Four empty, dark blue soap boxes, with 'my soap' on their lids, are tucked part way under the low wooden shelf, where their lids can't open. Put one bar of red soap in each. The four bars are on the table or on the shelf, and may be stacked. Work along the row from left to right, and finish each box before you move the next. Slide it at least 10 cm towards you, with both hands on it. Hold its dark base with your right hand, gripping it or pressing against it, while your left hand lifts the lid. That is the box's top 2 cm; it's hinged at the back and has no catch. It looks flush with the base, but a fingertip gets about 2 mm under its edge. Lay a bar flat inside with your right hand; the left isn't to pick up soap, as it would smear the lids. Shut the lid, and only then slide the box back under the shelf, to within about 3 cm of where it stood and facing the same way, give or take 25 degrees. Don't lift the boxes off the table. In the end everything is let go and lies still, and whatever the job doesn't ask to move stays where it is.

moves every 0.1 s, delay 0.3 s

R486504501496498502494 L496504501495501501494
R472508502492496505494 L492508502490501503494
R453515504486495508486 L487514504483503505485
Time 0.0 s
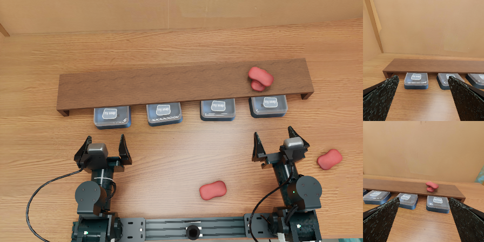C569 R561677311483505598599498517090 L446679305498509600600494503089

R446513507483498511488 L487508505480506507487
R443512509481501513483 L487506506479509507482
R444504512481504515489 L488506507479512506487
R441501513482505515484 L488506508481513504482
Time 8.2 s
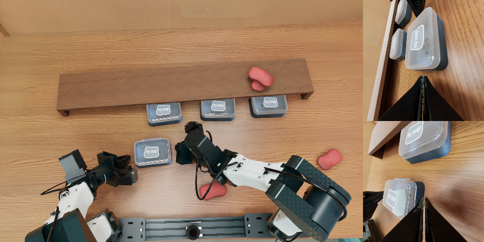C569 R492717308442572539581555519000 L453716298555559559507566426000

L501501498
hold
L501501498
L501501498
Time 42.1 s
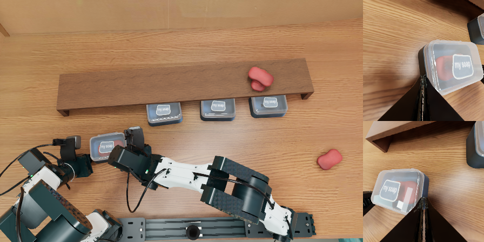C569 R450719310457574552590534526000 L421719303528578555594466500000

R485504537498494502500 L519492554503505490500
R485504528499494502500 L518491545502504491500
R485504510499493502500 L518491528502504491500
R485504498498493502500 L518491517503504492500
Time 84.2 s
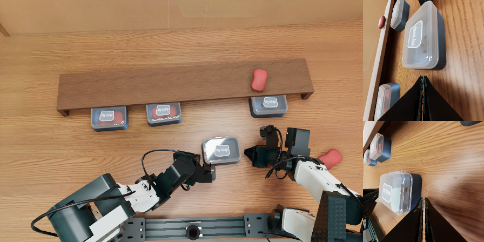C569 R550721305443574536582556514000 L512717299553562558509564424000

R498491509504498502500 L497497498
R499494505 L499497500
R500497503
hold
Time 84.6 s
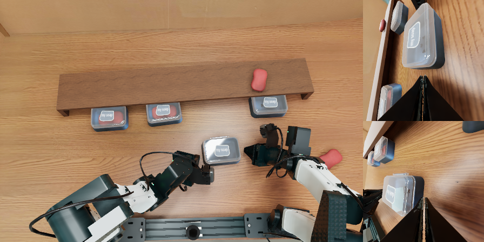C569 R550719307441572537580557516000 L511717298554561558506566425000

hold
hold
hold
R490501495 L511502499500504501500
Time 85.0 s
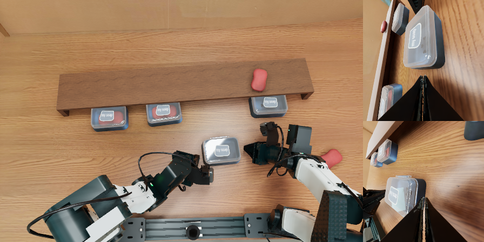C569 R549718308440571538580558518000 L511717298555560558506566425000

R480502490499500501500 L522504498500508502500
R479504487498500503500 L524504498501509501500
R484510482495500504500 L523502499501508499500
R492517482494501503500 L517507495501506499500
R494521480495500502500 L514513492500504500500
R494524478493499502500 L512515490499504500500
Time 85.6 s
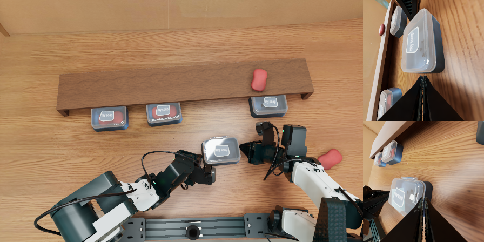C569 R545716308438568540578558522000 L513717299557560556503567425000

R493522479493499502500 L509516490498503501500
R493515483495499502500 L506512493498502501500
R493511483495499502500 L506509492498502501500
R493509483494499503500 L506507493
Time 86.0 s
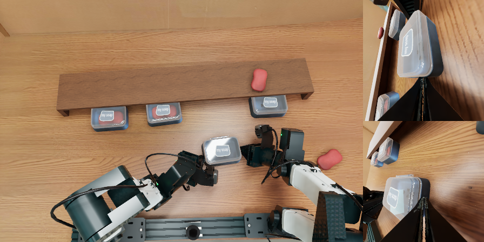C569 R546720307440569541579558520000 L515720298559559556502568427000

R493509483494499502500 L506507493
R493509483494499502500 L506507493498502501500
R493509483494499502500 L506507493498502501500
R493509483495498502500 L506506493498503501500
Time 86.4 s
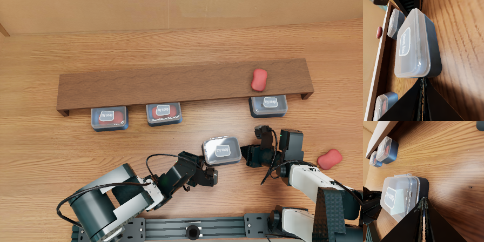C569 R546721307440568541579558520000 L515721298558559556502568427000

R493509483495498502500 L506506493497503501500
R493509483495498502500 L506506493497503500500
R493509483494498502500 L506503495498502499514
R493509483494498502500 L506500496497500498510
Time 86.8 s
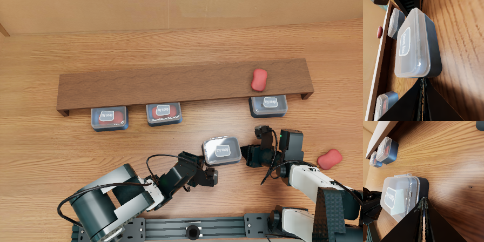C569 R546721307440568541579558520000 L515721298558559557502568427000

R493509483494498502500 L506499497497501499515
R493509483494498502500 L507500497496503500508
R493509483494498502500 L507498499496505501517
R493509483494498502500 L508498501497506502513
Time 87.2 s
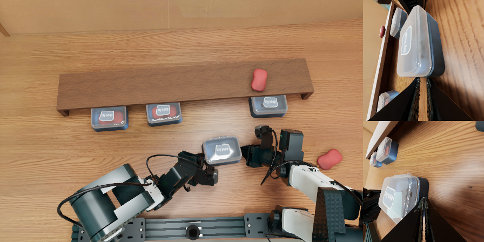C569 R546721307440568541579558520000 L515720299557557559504569428011

R493509483494498502500 L508497501497508503522
R493509483494498502500 L509496502497509503516
R493509483494498502500 L510496503496510504525
R493509483494498502500 L510496503495511504518
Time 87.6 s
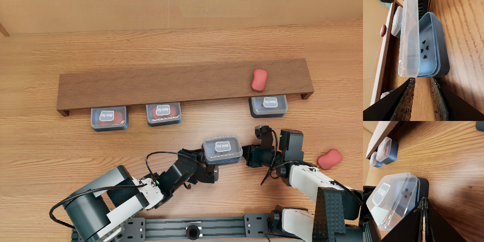C569 R546721307440568541579558520000 L515718301556558558504569427033

R493509483494498502500 L510497504493510503526
R493509483494498502500 L510498504491508501518
R493509483495498502500 L509500502490507500515
R493509483494498502500 L509502500491506499507
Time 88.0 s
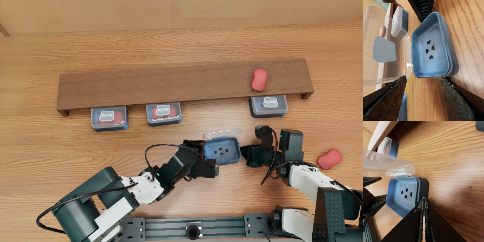C569 R546721307440568541579558520000 L515716304556562555499567426065

R493509483494498502500 L508503498493505499500
R493509484494498502500 L508503497495505499500
R493508484495498502500 L507503497496504499500
R493509484494498502500 L507503497497504499500
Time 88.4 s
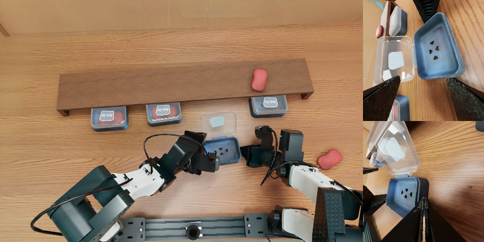C569 R546721307440568542579558520000 L516714306558566549496562421084

R493509483494498502500 L507503497497503500500
R493509484494498502500 L507503497497503500500
R493509484494498502500 L507503497497503500500
R493509484494498502500 L507503497497503499500
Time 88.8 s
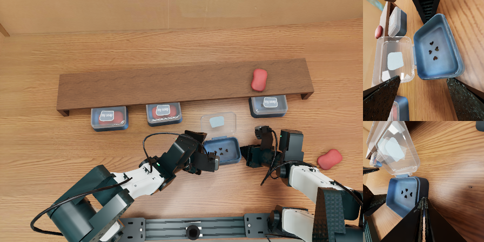C569 R546721307440568542579558520000 L516714306558566547495561421084

R493509483494498502500 L507503497497503499500
R499504491494497500500 L500503497497498500500
R505500499495495498500 L493503498497493500500
R514495503497495498500 L482498497497493500500
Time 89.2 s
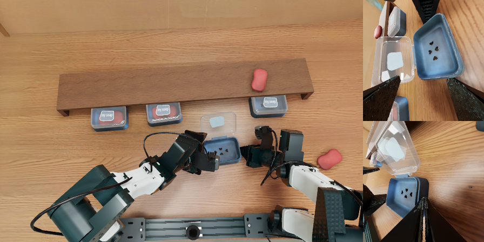C569 R546721307440568542579558520000 L516714306558567547495560420084

R522492505500496498500 L472495495497494501500
R520466513505497498500 L464484500496496500500
R514439523508497497500 L461475508495497498500
R511421536511499494514 L471476512486498494500
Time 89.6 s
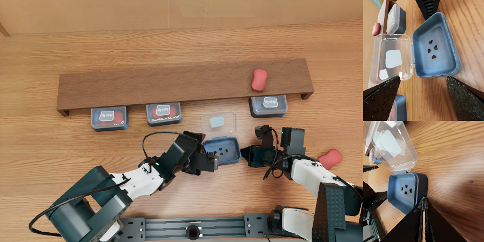C569 R547722304438571533578560516000 L514715305557568546497558418084

R512418544511502491507 L485478514479499491500
R515440552505507482519 L499476519474499488500
R518461559500513474516 L504478519472499486500
R522478563497520469530 L505483517470498486500
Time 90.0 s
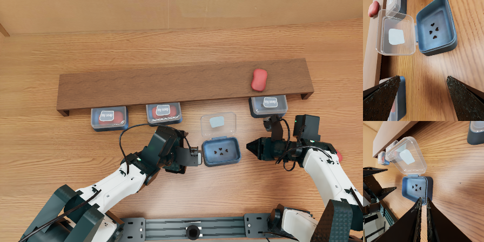C569 R550705308438572530578560517007 L500711306553575539503545411084

R528487563496526467521 L505485516469498485500
R532487564500530467530 L506484517469497485496
R534484566505532466521 L505483518469497486500
R534486565509532469527 L505484516475497487500
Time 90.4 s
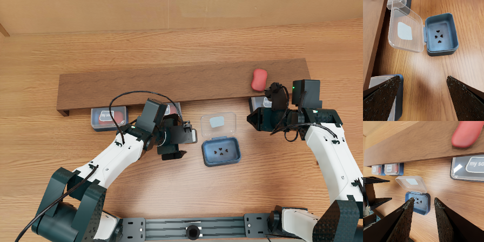C569 R552692326456583534590542512039 L499706312559579514509511401084

R534488564512532471518 L504486516481497488500
R532501552510525478508 L503489509489498492500
R527511541508518485500 L503493507495499495500
R521507524506511490500 L502495504498500497500
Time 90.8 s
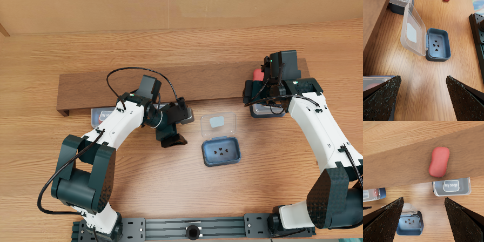C569 R556691346490591541599515491078 L499703317567573491513476404081

R515497515505507493500 L500497503
R512489510505506495500 L499499503
R510488509505505496500 L499499503
R510488509505504496500 L499499503
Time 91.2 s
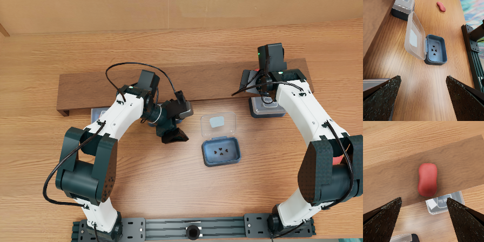C569 R561698357508589545598503478082 L500701319571569487513469406081

R510488509505504496500
R508489509505503497500
R505491507503503498500
R503494503
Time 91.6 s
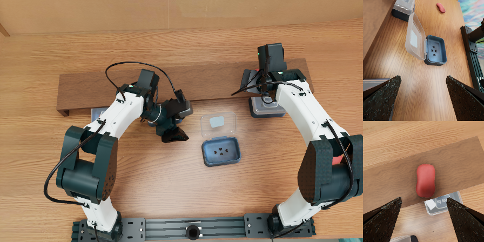C569 R562697357510589545597501476082 L500700319572568486513468406081

R501497501
R500502498
R500502498
R500502498
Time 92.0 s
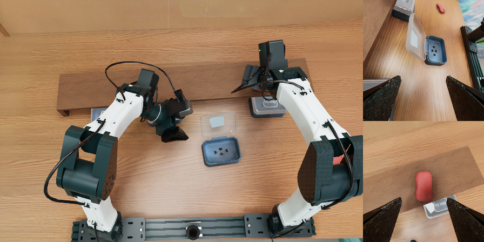C569 R563694360513586549597500474082 L500700319572568486512468406081

R499502498
R499502499
hold
hold
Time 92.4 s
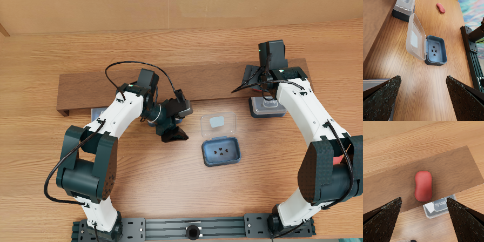C569 R564694359514586548596500474082 L500700319572568486512468406081

R501509503
R502516507
R503526513
R505532515
R507532514
R507529511
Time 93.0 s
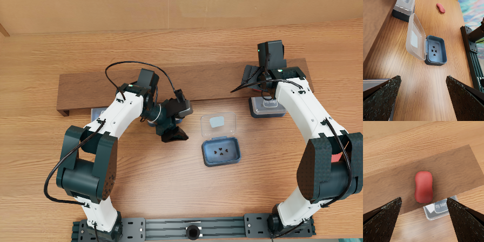C569 R563697361514586549596500474082 L500700319572568486512468406081

R505521508499499500495
R504514507500498500495
R503508505500498500492
R503504503500499500492
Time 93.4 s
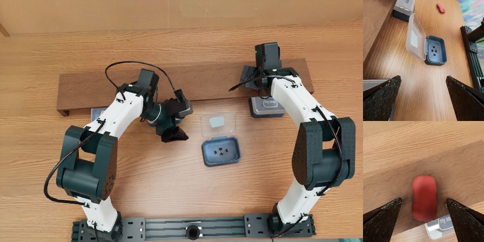C569 R565706366514587548596499472081 L500700319572568486512468406081

R502503503501499500492
R502501503501499501492
R502501502501499501492
R502502502500499500492
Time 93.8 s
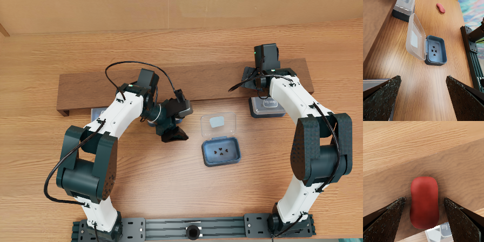C569 R565708367514587547596499473070 L500700319572568486512468406081

R502502501500499500492
R501502501500499500492
R501501501500499500492
R500501499500500500492
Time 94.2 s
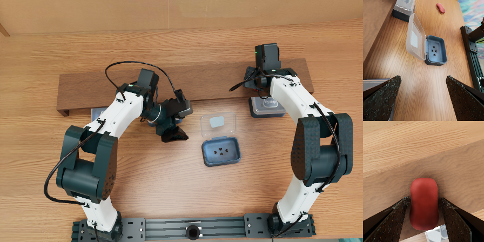C569 R565708367514587548596499473058 L500700319572568486512468406081

R501501499500500500492
R501501499500500500495
R500501499500500500495
R500490499500500500506
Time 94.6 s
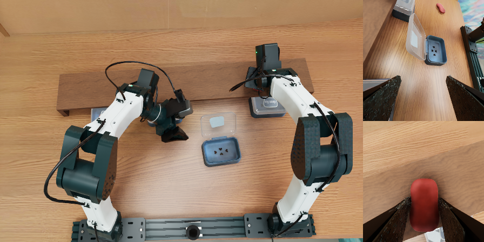C569 R565708367513587548597500474050 L500700319572568486512468406081

R500479499
R500464499
R499450502
R499452507505500501500
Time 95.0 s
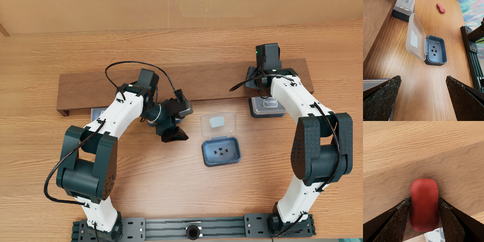C569 R565708367513587548597499474050 L500700319572568486512468406081

R499459509508500501500
R499470505507500501500
R499475503505500500500
R500475503505500500500
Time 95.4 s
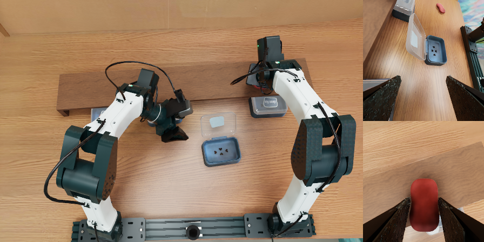C569 R565703366514589544597498474050 L500700319572568486512468406081

R500475503505500500500
R499477503505500500500
R500483503504500500500
R500493501
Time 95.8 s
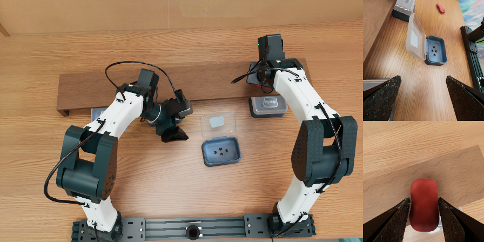C569 R565701367514588545597498474050 L500700319572568486512468406081

hold
R500503499
R500503499
R500503499
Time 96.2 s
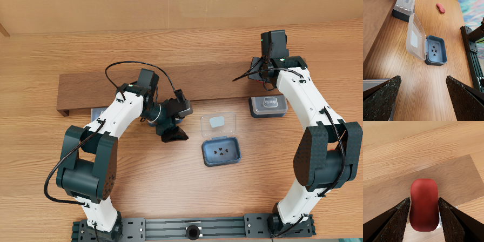C569 R565695368513586549597500474050 L500700319572568486512468406081

R500503499
R500503499
R500503499
R500503499
R500503499
R500503499
R500503499
R500503499
R500503499
R500503499
R500503499
R500503499
R494503489497492499500
R488503479494483498500
R477501463490469497500
R469495453488457498500
R463491451489449499500
R458493452490445500500
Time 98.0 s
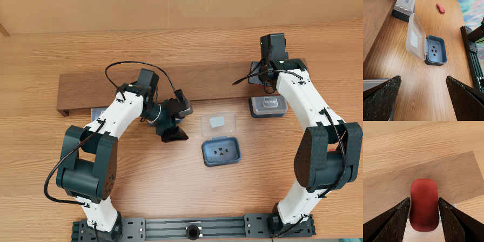C569 R565698363512589544598496482050 L500700319572568486512468406081

R458496453492442502500
R459498453493441504500
R460498453495441507500
R459497453497440510500
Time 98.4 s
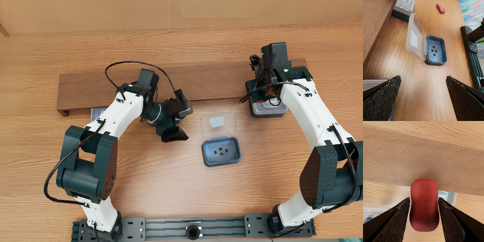C569 R558696347497594533596493527050 L500700319572568486512468406081

R458496451500440513500
R458495450502440515500
R457495448504441518500
R457496448506442521500
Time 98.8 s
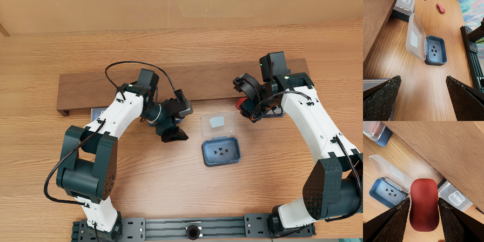C569 R549696332479596517567502574050 L500700319572568486512468406081

R459516450506450521500
R462536452505458520500
R470544463502473515500
R478541472500485511500
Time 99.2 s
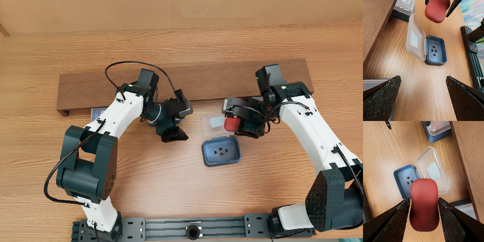C569 R540697316462592501517506598050 L500700319572568486512468406081

R485524483498493508500
R489513486495496506500
R490504491496498505500
R490502493496498505500
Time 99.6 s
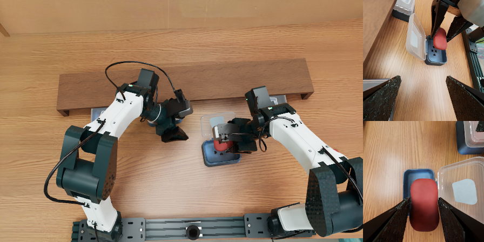C569 R534711307453588495489500599050 L500700319572568486512468406081

R491502492496498505500
R491502493496499505500
R493502493497499504500
R495501496498499503500
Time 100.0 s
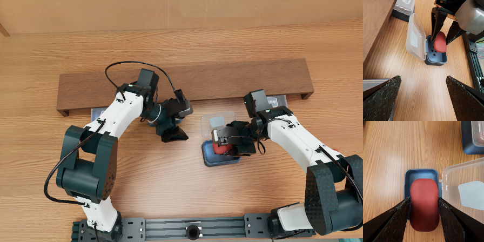C569 R533712306453588493488501599050 L500700319572568486512468406081

R497500498
hold
hold
hold
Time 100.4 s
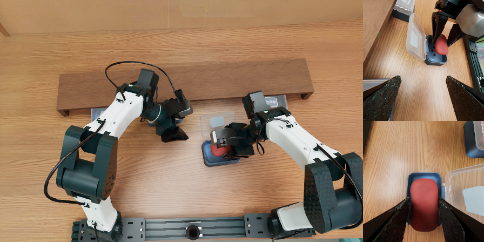C569 R531713304450586490486503599050 L500700319572568486512468406081

hold
R502507500500502500500
R503513500
R503519498499503499500
R503522497498503499500
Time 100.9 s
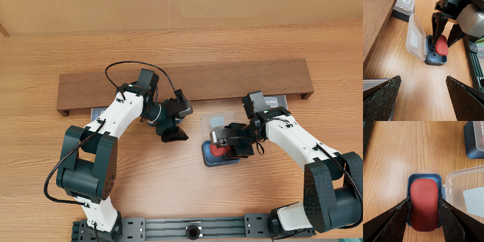C569 R531713304449586491486503599050 L500700319572568486512468406081

R503520498498503499500
R503519497497502499500
R503511498
R503506499
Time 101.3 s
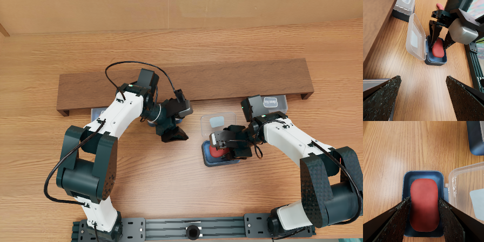C569 R531719304449586492487501599050 L500700319572568486512468406081

R503503499
R503503499
R503503499
R503503499
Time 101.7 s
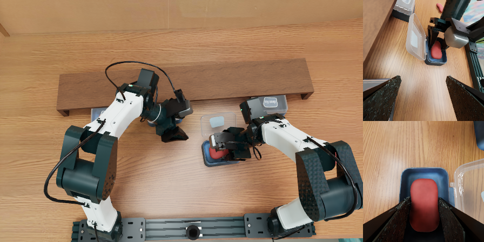C569 R531722304449585491487502599050 L500700319572568486512468406081

R503503499
R502503499
R501503498
R501501499499501499514
R501499500499501499507
R499490503500501499505
R499482505500501499505
R509463508501503499506
R519448510502505500500
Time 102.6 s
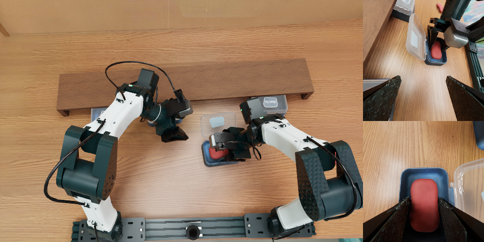C569 R531722304448585491488503599053 L500700319572568486512468406081

R525451515505520502492
R527463518506533503495
R527478506500543504492
R525490498494549506492
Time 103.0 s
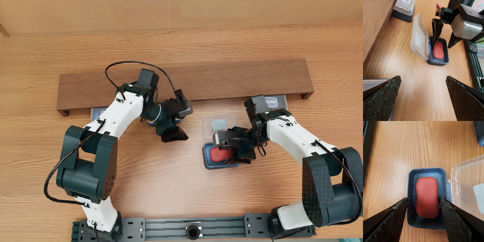C569 R534714302449585487494511599056 L500700319572568486512468406081

R523494496492551508492 L507503501
R523494497491553511492 L515506503
R524494497490553514492 L527512505
R524495497491554516492 L538515505
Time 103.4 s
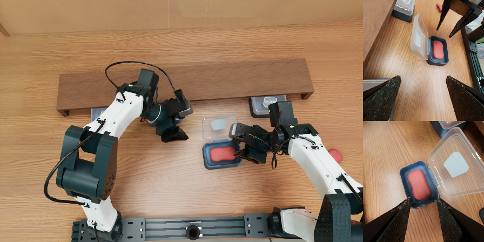C569 R542709304446583512534509594044 L500700319572568486513468406081

R522502498492553517492 L543516505
R521510497492552518492 L543516505498498501500
R513523498492538513492 L529501499502497502491
R505533500493524508492 L515485491505497503492
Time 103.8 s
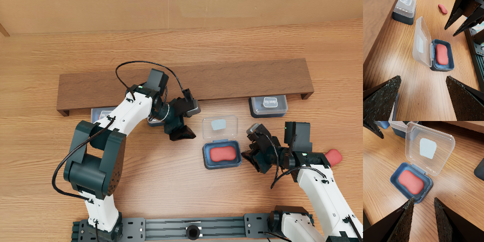C569 R549709302449578536575521562032 L508704322572568487512469406081

R502523501495513503492 L506475485511498503486
R502513498495508501492 L504468480517499503489
R504500502500505499492 L505478472523500503490
R504495506503503498493 L505491465527499505494
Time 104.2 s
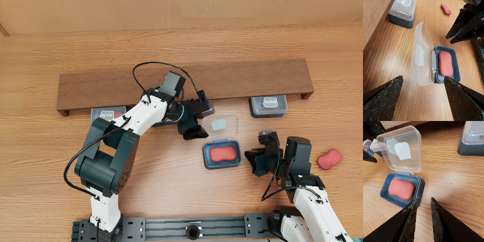C569 R551717302454573550588535531020 L516706322571569489514471405071

R503496505503501497495 L502508459527498507500
R503495506503501497495 L500518459527497508500
R503496505503501497495 L496524467526496508512
R502496504502501498500 L494526473525495508512
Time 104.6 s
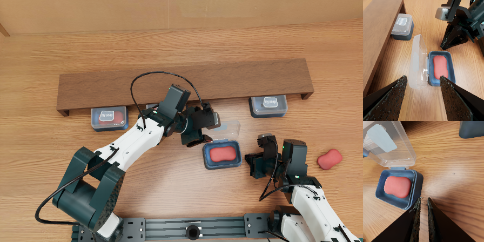C569 R551720301454575548589538525008 L520698314572569508512499401058

R501497503 L483513482516494507506
R500498502 L473498487509495506500
R500498502 L473489492499485501491
R500498502 L477490492492476497491
